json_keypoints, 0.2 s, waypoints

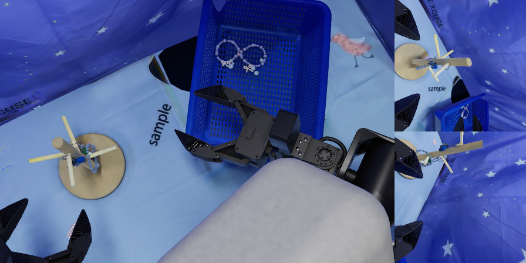R 346 -44 194, 75 60 -27, 62 -79 -3, 73. L 292 212 244, 64 -48 -60, -60 -80 1, 88. Camera 158 26 1012, 18 -9 -98, -44 -90 0
{"right": {"points": [256.1, -116.6, 226.2, 317.8, -7.9, 195.7, 375.0, -80.8, 192.7]}, "left": {"points": [215.6, 270.1, 316.0, 259.5, 168.7, 244.5, 324.4, 255.1, 243.7]}}

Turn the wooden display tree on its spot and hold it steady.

{"right": {"points": [254.5, -93.0, 218.1, 313.1, 17.8, 190.9, 372.0, -51.3, 187.7]}, "left": {"points": [226.3, 272.0, 326.9, 269.0, 172.0, 254.8, 333.7, 251.8, 255.6]}}
